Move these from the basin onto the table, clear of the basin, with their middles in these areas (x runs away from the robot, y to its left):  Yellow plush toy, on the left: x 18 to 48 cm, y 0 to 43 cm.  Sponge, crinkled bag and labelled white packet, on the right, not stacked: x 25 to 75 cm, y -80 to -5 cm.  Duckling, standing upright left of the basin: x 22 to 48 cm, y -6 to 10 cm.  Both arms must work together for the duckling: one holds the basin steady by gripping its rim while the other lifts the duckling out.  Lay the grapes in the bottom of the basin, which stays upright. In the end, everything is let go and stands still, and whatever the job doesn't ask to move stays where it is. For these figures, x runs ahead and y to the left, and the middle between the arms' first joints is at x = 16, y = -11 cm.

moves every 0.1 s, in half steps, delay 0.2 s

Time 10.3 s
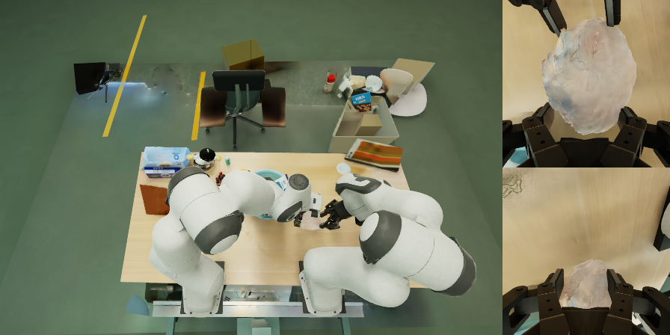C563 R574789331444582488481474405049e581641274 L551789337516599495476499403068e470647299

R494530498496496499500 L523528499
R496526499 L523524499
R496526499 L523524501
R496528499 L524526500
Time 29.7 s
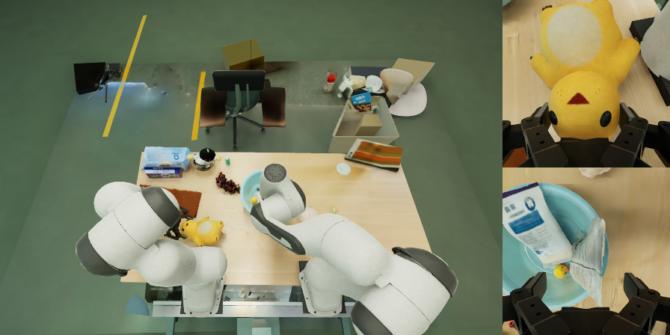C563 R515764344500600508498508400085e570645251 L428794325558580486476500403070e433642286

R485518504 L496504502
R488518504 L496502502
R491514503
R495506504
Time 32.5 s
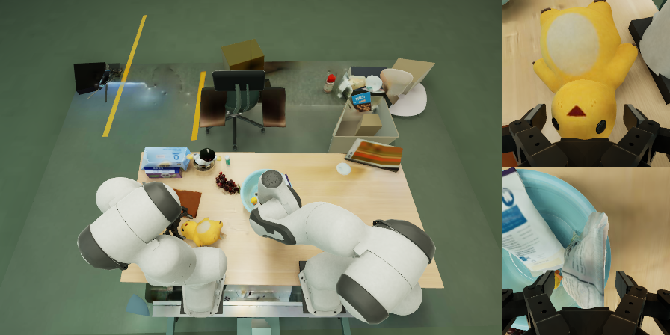C563 R514777343501600506496506400061e564642264 L427794325559579484475499403085e433642288

R495506507503500502483 L462418520500496507500
R495506507502500501483 L465412520499496509500
R497506508502500501480 L485406529499486519500
R497506508502500501483 L506406533498478528500
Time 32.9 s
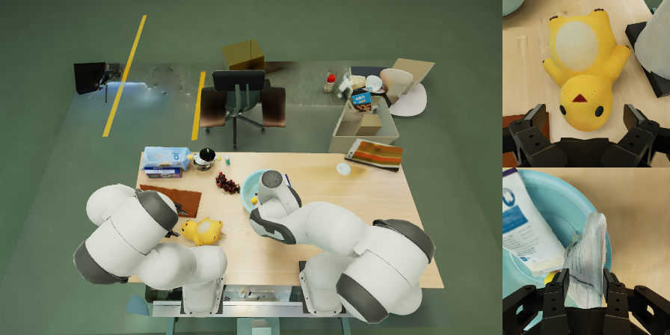C563 R514777344501600506496506400035e564642264 L422786327559579485476500403085e433642280

R498506506502502501483 L518418530498478530500
R498508506500502500479 L535422527499478533500
R498508506500502500481 L545426523500474536500
R498506506500500500481 L542438517499476533500
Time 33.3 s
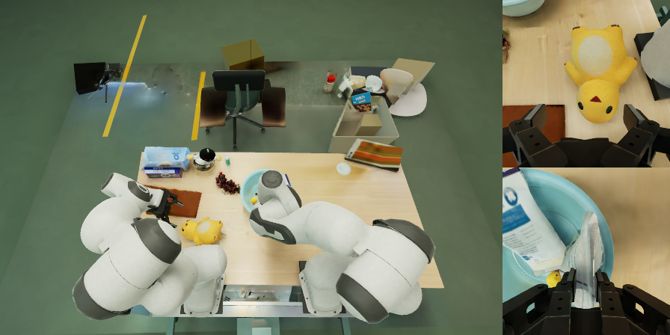C563 R514777344500600507497507400020e564642264 L421774334553584489485497401085e437642264

R498506506500500500481 L547442520500474536500
R498506506 L550448522498472538500
R498506503 L539460517498474535500
R498506503 L547470523500474536500
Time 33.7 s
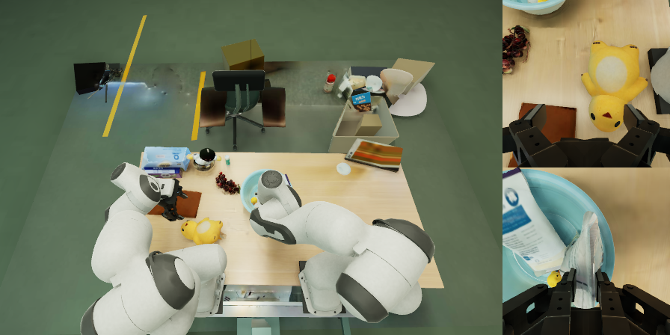C563 R514777345501600507496507400020e564642265 L429763339542590494498495400085e444645249

R498506503 L556476528501470537500
R498506503 L553484529502474533500
R499506502 L567492534503474534500
R500506500 L573496538505472532500
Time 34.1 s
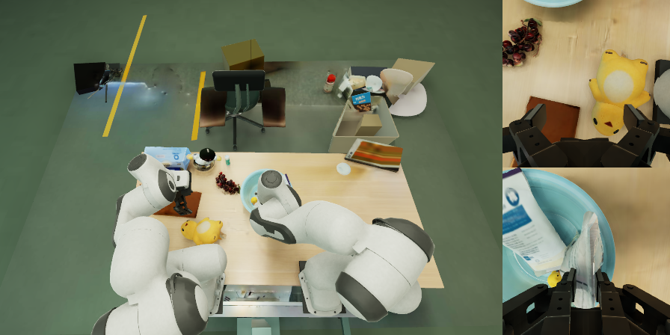C563 R514777345501600508496508400020e563642265 L436758343528596496511492401085e450648241

R501506498 L570500536504472529500
R502478501 L573500538504472529500
R502452504 L575500542503470531500
R502446504 L562500537505476525500
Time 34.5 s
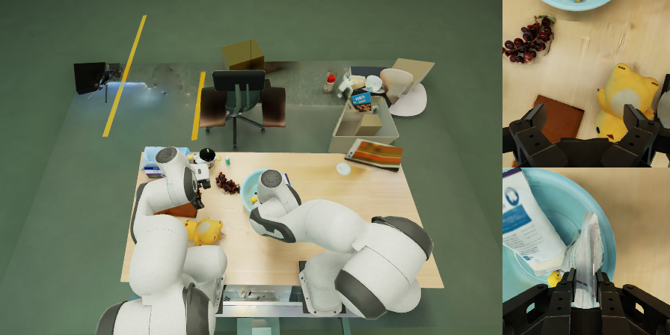C563 R514778345500600508496508400020e563641266 L447757348513599497523494403085e452649240

R503418507 L542500531504484515500
R504400508 L525502524501490506500
R507390505 L511504520502492501500
R507392500504496501490e532522393 L508506517500494500500e506488526
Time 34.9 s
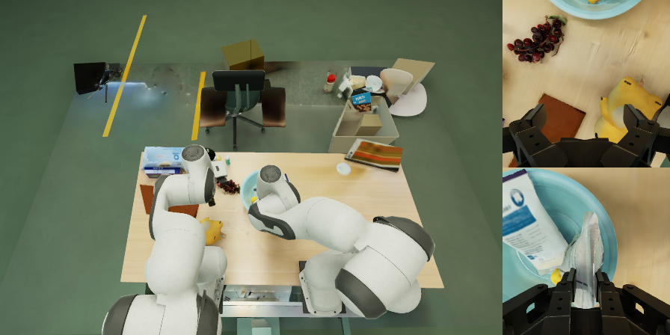C563 R513774347501600505494505400020e564642265 L454756351501600500532499405085e455650240

R509404494504496501490e527524400 L508506517e507490525
R510418490504496501490 L508504517
R511430488 L504504515
R507440486 L502502511
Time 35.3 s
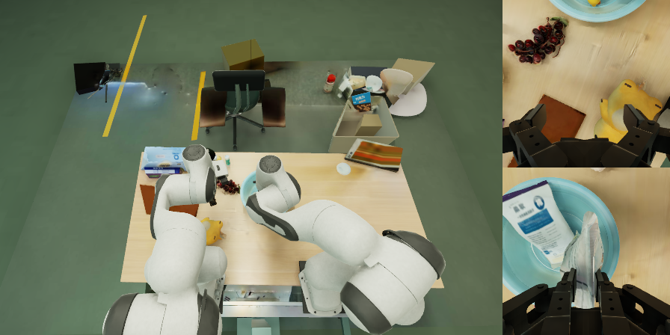C563 R513763350501600506494506400019e566643258 L455757352501600500534500406085e455649241

R507446486 L500502507
R507448486
R507450486
R507448486
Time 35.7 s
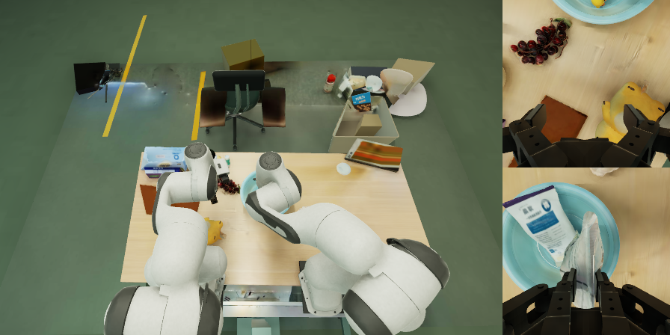C563 R513758350502600507494507400019e567643255 L456757354501600500535499406085e456648243

R506450485501494503490
R507456483501494503490
R507460483
R508466481
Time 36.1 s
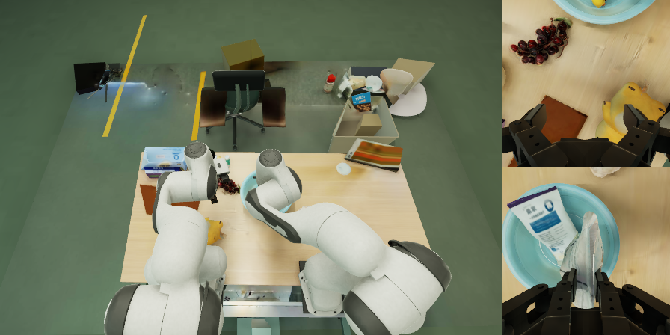C563 R513756351502600506494506400019e567644254 L456757354501600499535499406085e456648244

R508466481
R506468480
R506468480
R504468483
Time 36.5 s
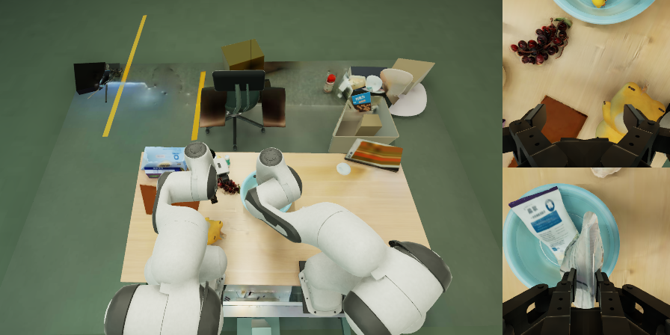C563 R513755351502600506495506400019e567644253 L456757354501600499535499406085e456648244

R501470488505498503490
R500478493505500503490
R501486496
R501498496
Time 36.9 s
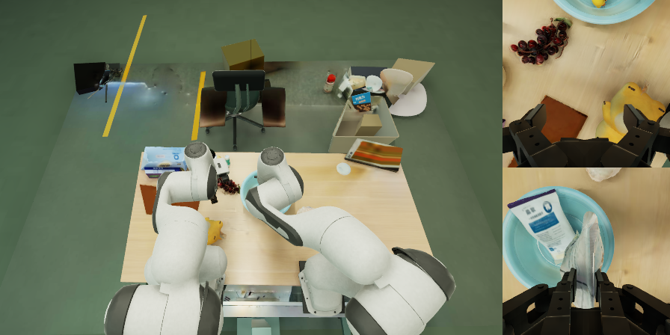C563 R514752349501600505496505400019e568645250 L456757354501600499535499406085e456648244

R502506497
R499508497
R497506501
R496504502 L501500496
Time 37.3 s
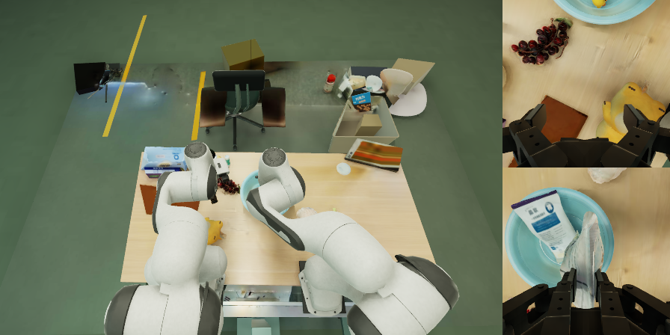C563 R514750349501600506496506400019e569646247 L456757354501600500535499406085e456648244

R497502505 L501502496
R497502505 L501502496
R497502505 L501504496
R498502503 L501502496
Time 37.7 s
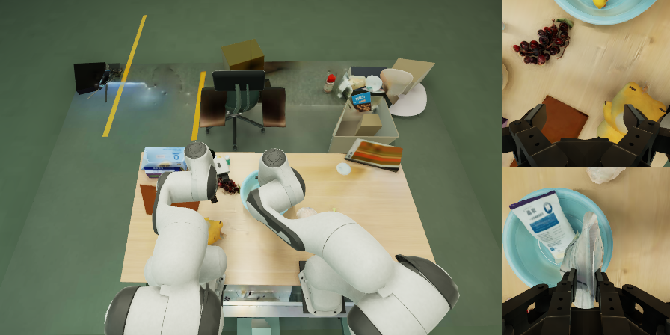C563 R514751348501600506496506400019e569646247 L456757354501600500535500406085e456648243

R496502502
hold
hold
hold
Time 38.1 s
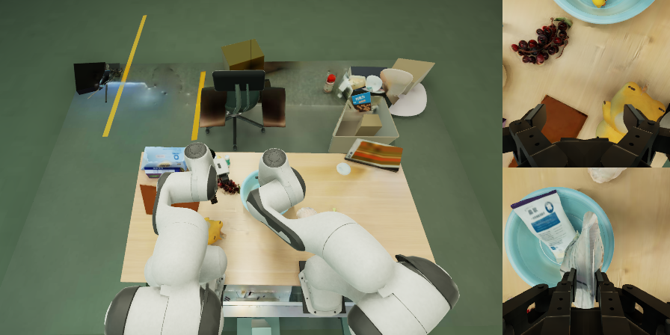C563 R514751349500600507496507400019e569646247 L455757354501600500535500406085e456648243

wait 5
R527502504493500500490
R554500506486500500490
R582500508476500500490
R599498507471498500490
R607496510470496498490
R607494513471496497490
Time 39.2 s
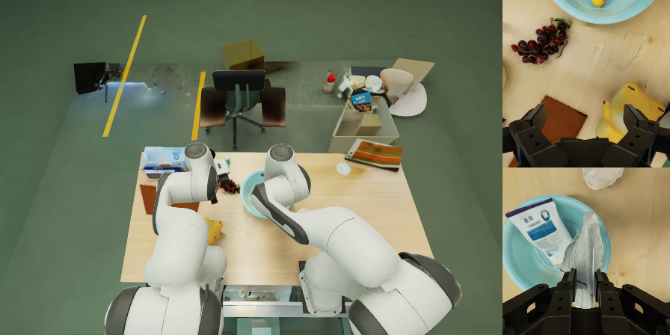C563 R520751349499600500495500400019e570645249 L456757354501600500535500406085e456648243

R606490515472494495490
R605488516472494495490
R577488514477494494490
R577488514476494496490
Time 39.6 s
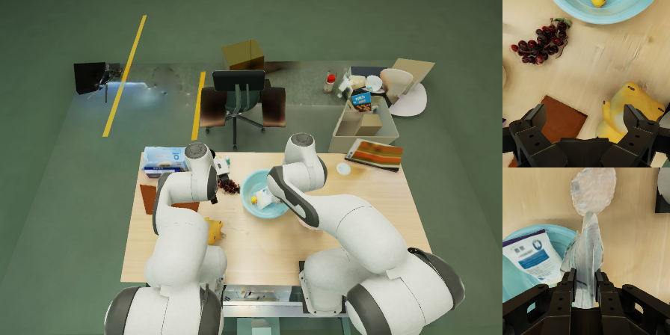C563 R535752349497599486495486401019e571644252 L456757354501600500535500406085e456648243

R583486513473494496490
R597486514471494497490
R580486514476496496490
R584486516476496496490
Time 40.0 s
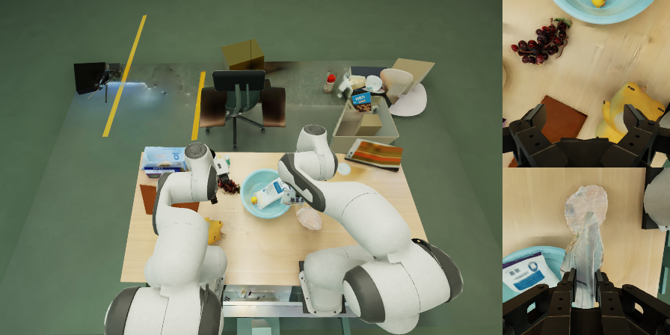C563 R546752350497597475495475403019e570642258 L456757354501600500535500406085e456648243

R589486515473494496490
R600484513471494497490
R583484513475494497490
R585484514475494497490
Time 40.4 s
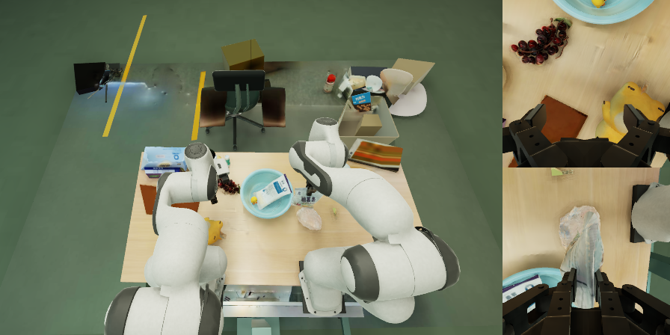C563 R558752351497593464495464407019e570641266 L456757354501600500535500406085e456648243

R590484513473494496490
R600482513471494497490
R583482513475494497490 Le510502500
R587482514474494499490 Le512502501
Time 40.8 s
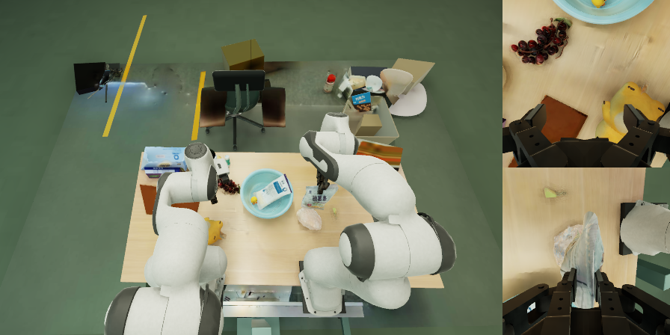C563 R569752352497589454496454411019e571640275 L456757354501600500535500406085e456648243

R593480513472494498490
R603478512470494498490 L494500501
R584478512476496500490 L492500502
R587480514474496499490 L494500501
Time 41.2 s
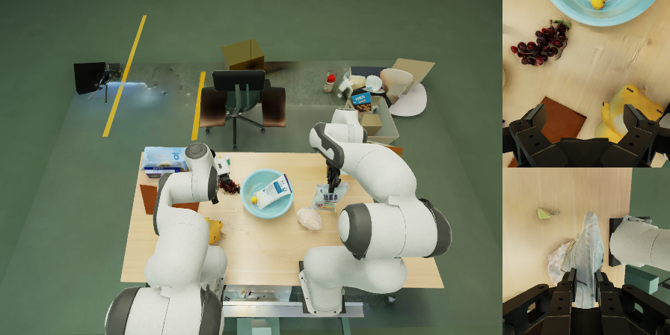C563 R580752353497583444496444417019e572641285 L456757353501600500535499406085e457648243

R593478513471494500490 L497500501
R603476512468494500490
R584478512476496500490
R587478514476496500490
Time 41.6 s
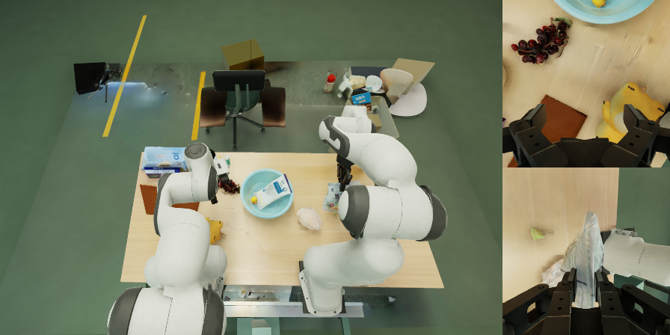C563 R592752354497576435497435424019e574643295 L456757353501600500535500407085e458649243

R593476513473496501490
R605472514468494500490
R586474513476496500490
R587480514474496502490 L518504505
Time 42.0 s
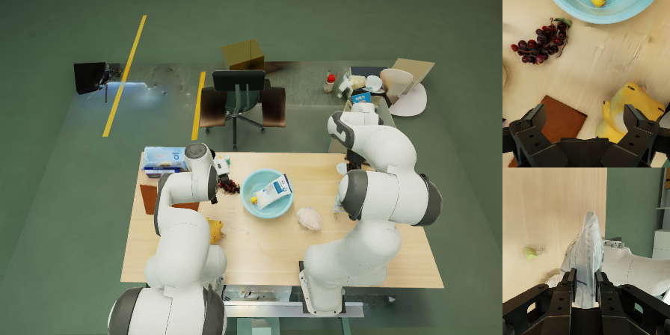C563 R603752355497568427497427432019e577646305 L456757353501600500535500406085e458649243

R593484513473496501490 L536510508
R603482512468496500490 L551514511
R584482512474498502490 L545514512
R583494513472498502490 L562518519
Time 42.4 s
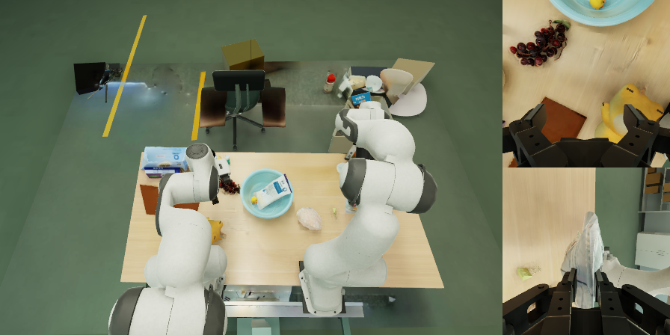C563 R614752356498559420498420441018e581651315 L458757353501600500534499406085e458649243

R583504513470498501490 L580526525
R587512514467496502490 L596532530
R569504513474498502490 L581532527498494499500
R557522512482498502490 L584536529497494498500
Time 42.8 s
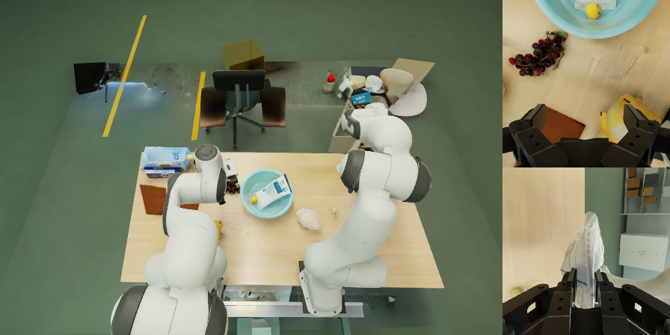C563 R625755357498549413498413451018e585658325 L465758354500600501533501406085e459649243

R548536511489498502490 L591538531495494497500
R546546510492498502490 L602540531495494497500
R540530508 L586536527495494497500
R536540508 L590544528493494495500
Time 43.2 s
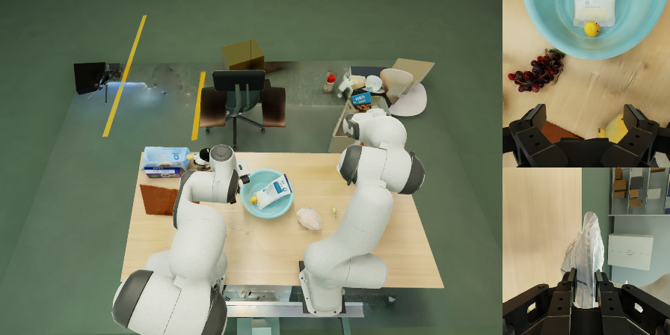C563 R631764358498542409498409458018e588667334 L475761356499600502533503406085e459647248

R529548508 L593550527496494495500
R526562508 L602558529496494495500
R522544507 L583550523495496497500
R519540508 L575564522493496495500
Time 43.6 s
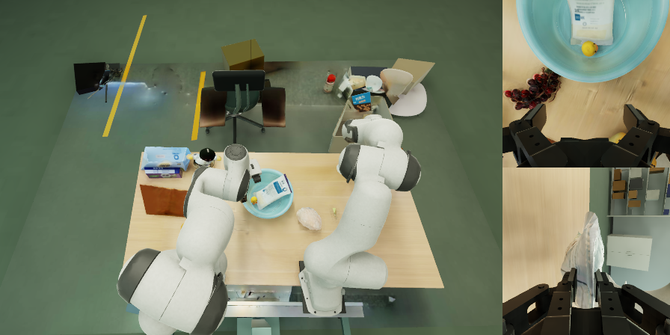C563 R633774358498541409499409459018e590672338 L485764358498600502534503406085e459644256

R516534511 L563572524495496497500
R515532513 L557578527496496499500
R514528512 L555576523496496499500
R511520512 L549570521495496497500
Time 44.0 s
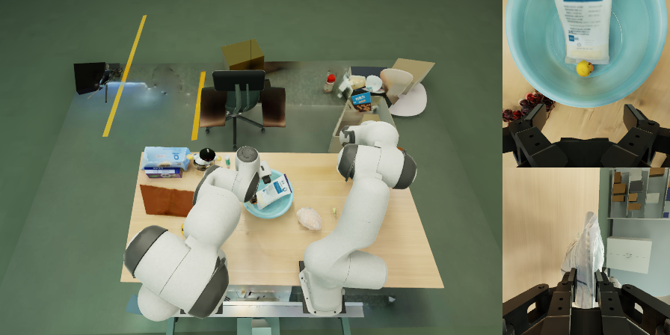C563 R634783357499540408500408460018e591677342 L494771359499600502534502406085e460642266

R509512511 L540564520496496495500
R508506513 L530556516496496495500
R508502513 L527550514
R507498515503504499490 L525544513
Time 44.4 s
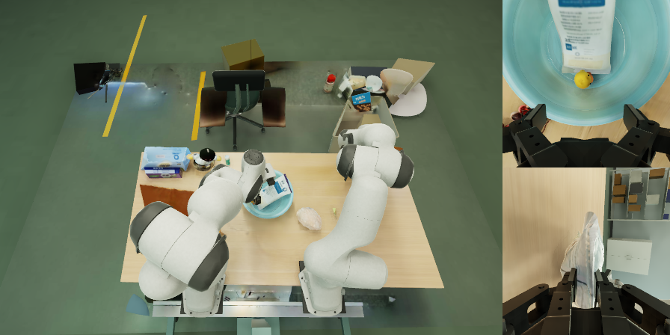C563 R634789357500539408500408461018e592681344 L498778360499600501535501406085e460642278

R507498515503506499490 L526540511
R505498513503506499490 L526538511
R507498512503506499490 L526538511
R507498512503506502490 L528536509
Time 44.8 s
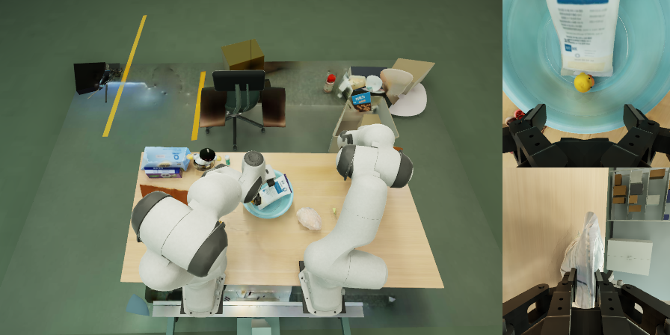C563 R635791357500539408500408461018e592682344 L498782361498600500535501406085e459642284

R505494513503506502490 L528532509
R505494513503504502490 L526526508
R505494513 L526522508
R505492513 L525520510
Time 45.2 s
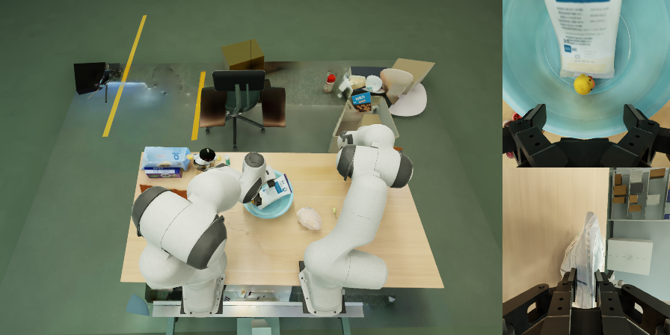C563 R635791357500539408499408461018e592682345 L499785361498600500535501406085e458642287

R505492513 L523520509
R504492512 L521520505
R503494509 L516520499
R501496506 L509516497
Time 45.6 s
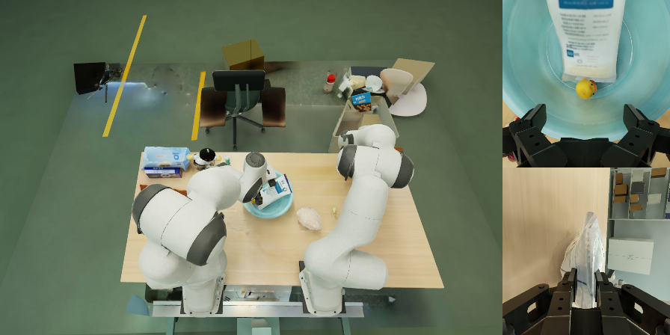C563 R635791358499540408500408460018e593682344 L500785362499600502535502407085e458642290

R499496502 L502510497
R497496498 L498504499
R497498498 L496498499
R498498496 L496496499
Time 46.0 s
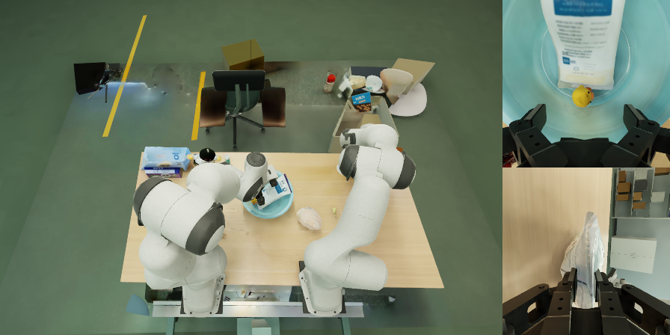C563 R636791359498542409500409458018e594682344 L502788362501600499536499407085e457643294

R498498496 L496494499
R499496497 L496494499
R498496499 L496494499
L496494499
L496494499
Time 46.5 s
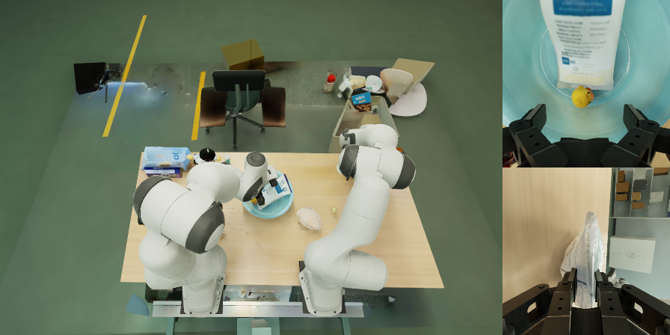C563 R635791359498541409500409459018e594683344 L502788362501600499536498407085e457643295

L496494499
L496494499
R500498500499500497540 L496494499
R500498500501500498540 L496496499
R501498498500500500540 L495498497
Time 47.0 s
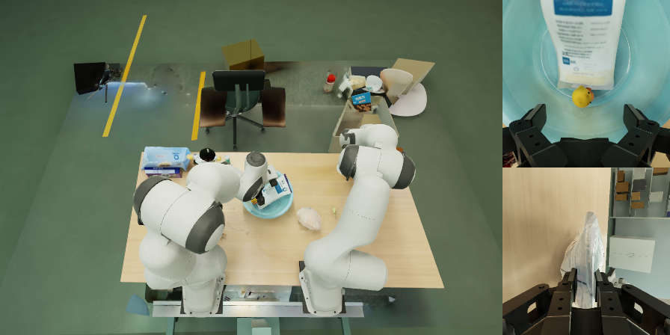C563 R635791359498541409500409459018e594683344 L502788362501600499536499407085e457643295

R501498498500500500540 L496500495
R501498498500500500531 L497502493
R501498498500500500518 L496502492
R501500498500500500506 L495502494
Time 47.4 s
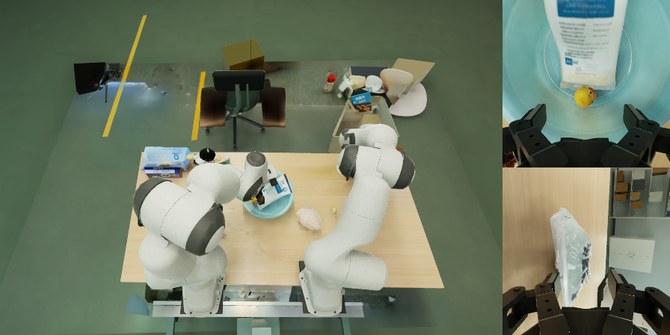C563 R635791359498541409499409459058e594683344 L502787363501600500536500407085e457643294

L496502495
hold
hold
hold
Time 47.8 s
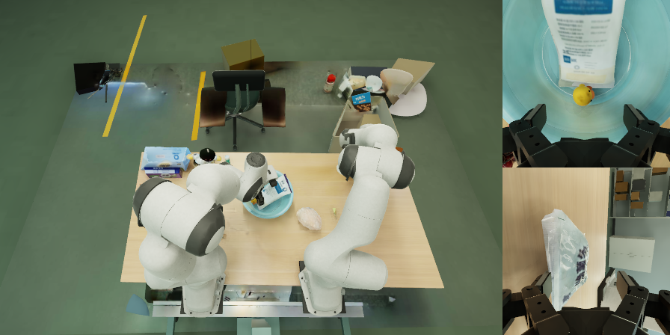C563 R635791359498540409499409460070e594683344 L502787362500600500536500407085e457643294

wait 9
R500492529
R499484558
R499446569503512499500
R501416573503524499500
R502384557504536498500
R503366541506546495500
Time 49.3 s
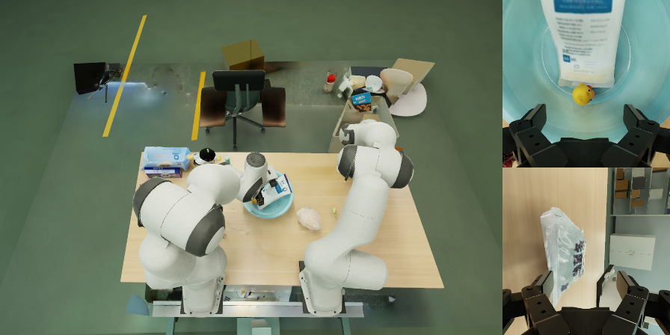C563 R634786364496541409498409459070e593683345 L502787362500600500536500407085e457643293

R481374528507552493495
R456382521509554494495
R433416517507550493493
R417446511506542495500
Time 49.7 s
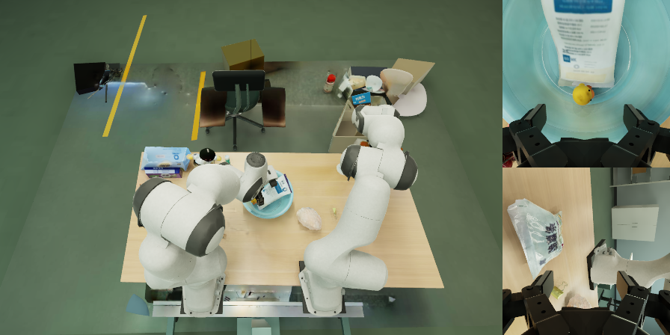C563 R631768371477543413488410459068e595681343 L502787362500600500536500407085e457643293

R409468505505538493500
R431484494501526496500
R427492489499524494500
R421498492502524494500
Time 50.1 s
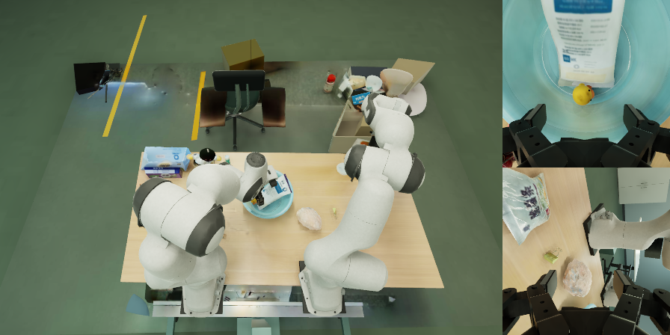C563 R620759375459547422477412459063e595675339 L502787362500600500536500407085e457643293

R407500494503528492500
R425496492503522492500
R422494490505524493500
R415492493505526493500
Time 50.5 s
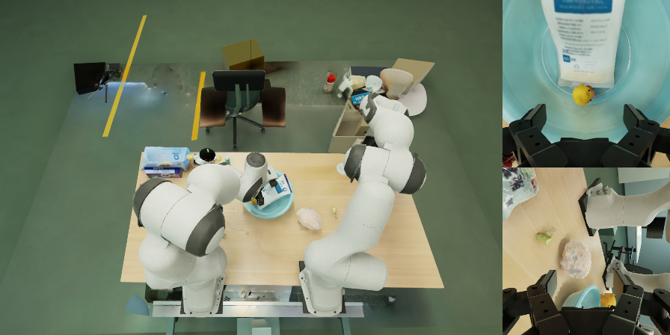C563 R609759376450547427472412463063e593671336 L502787362500600500536500407085e457643293

R405494493506530492500
R423494488503524492500
R419494488503524492495
R414494492503526492495
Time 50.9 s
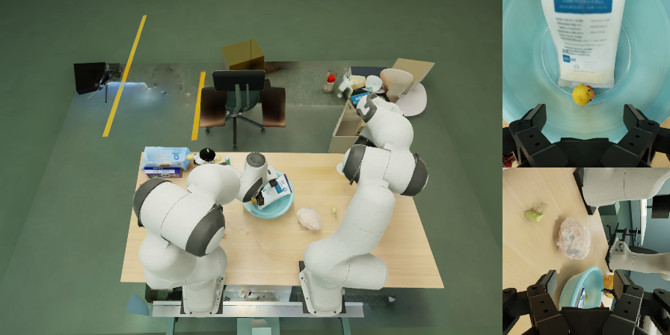C563 R597759378442549435467413465063e590666333 L502787362500600500536500407085e457643293

R402494494505530493500
R422494490503524492500
R421494487503524492500
R415494490503526492500
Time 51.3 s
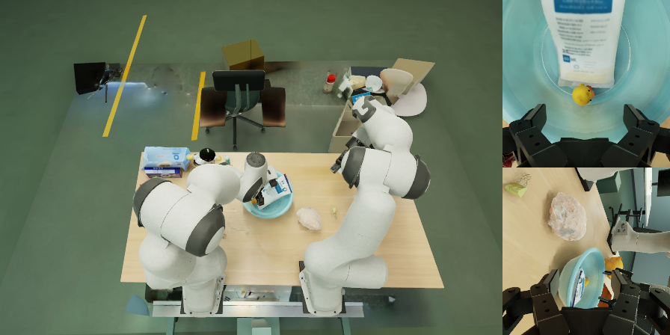C563 R585759379435550443461413468059e587661328 L502787362500600500536500407085e457643293

R404494492503530492500
R423494488503524492500
R420500486503526492500
R417506487503530492500
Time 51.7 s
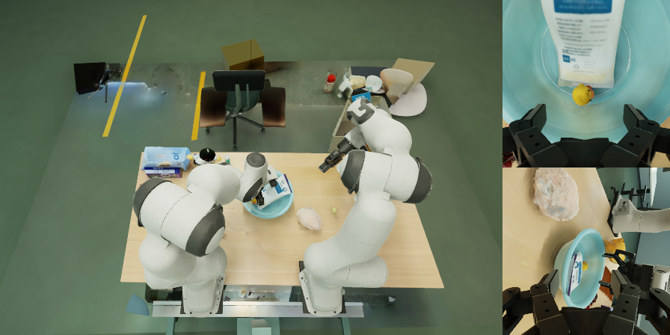C563 R573759380429552452457414472059e583656323 L502787362500600500536500407085e457643293

R409512488503534492500
R429510483503526492500
R435526478500518493500
R441538479500512493500
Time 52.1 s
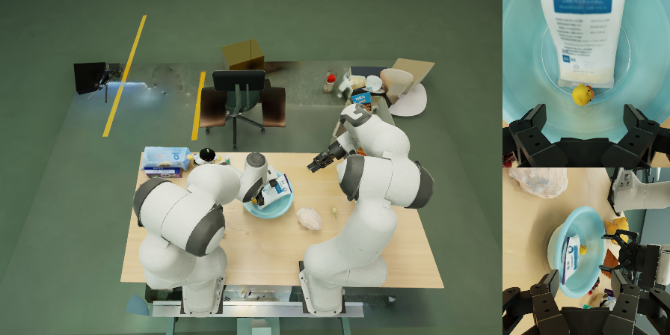C563 R561761381423553464452415477059e580652317 L502787362500600500536500407085e457643293

R445548482500510493500
R451548483499508494500
R462546484499506494500
R475542487
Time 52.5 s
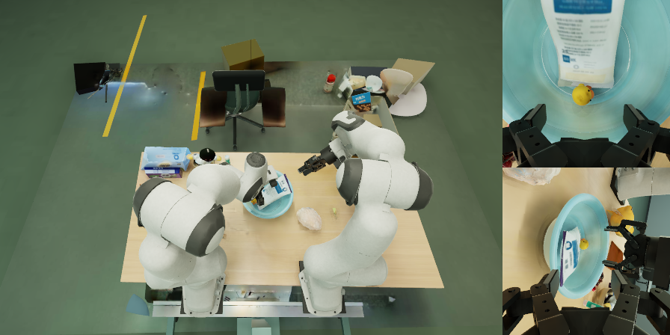C563 R553767380422555469450416479059e578650315 L502787362500600500536500407085e457643293

R482540490
R487538491
R487536494
R487534494
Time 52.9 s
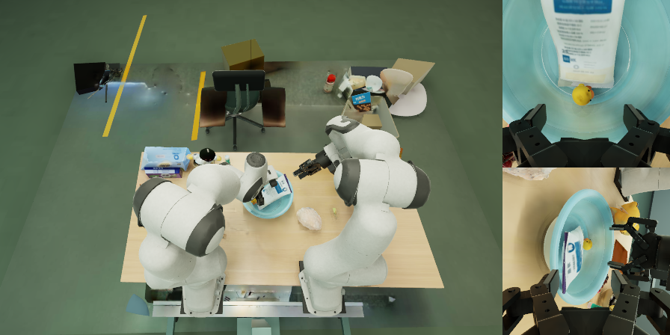C563 R549771379422556470448417481059e577651316 L502787362500600500536500407085e457643293

R487534494
R487534494
R487532494
R490526493
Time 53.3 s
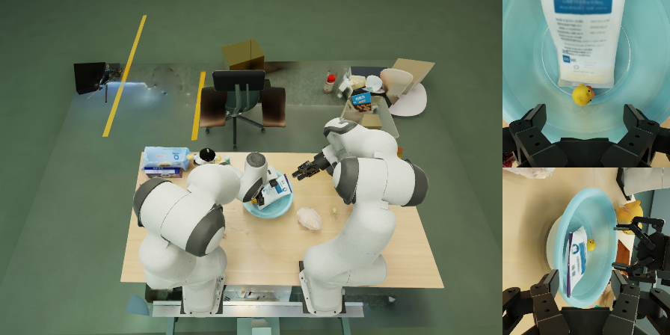C563 R548774378422556471448417481059e577652317 L502787362500600500536500407085e457643293

R492520494
R493516495
R493512495
R493512495
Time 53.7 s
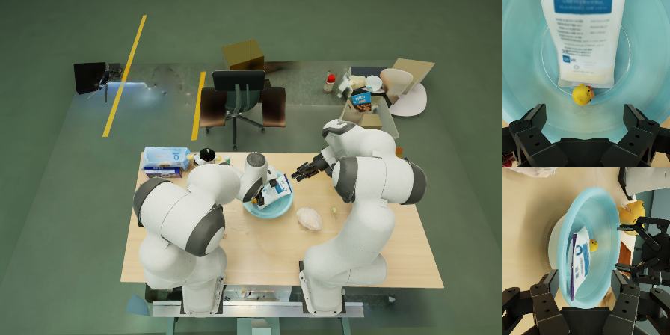C563 R547776378422556470448417481059e577652319 L502787362500600500536500407085e457643293

R495510497
R498508496
R501504498
hold
